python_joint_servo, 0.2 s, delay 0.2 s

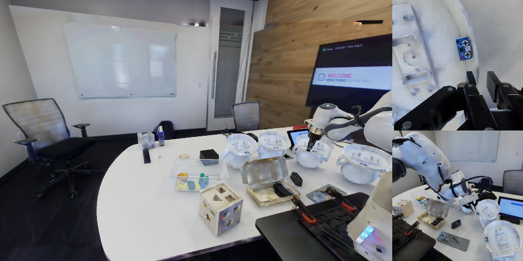R joints -89 57 54 -111 -95 144 -7, 540 -395 190, 28 -29 -92, -45 80 -39, 21. Camera -150 634 655, 89 -29 -35, -29 -96 3
arm.servo_j([-1.545, 0.991, 0.937, -1.938, -1.650, 2.513, -0.121])
arm.gripper.move(0.021)

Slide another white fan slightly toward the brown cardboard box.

arm.servo_j([-1.520, 1.032, 0.915, -1.896, -1.674, 2.518, -0.120])
arm.gripper.move(0.020)
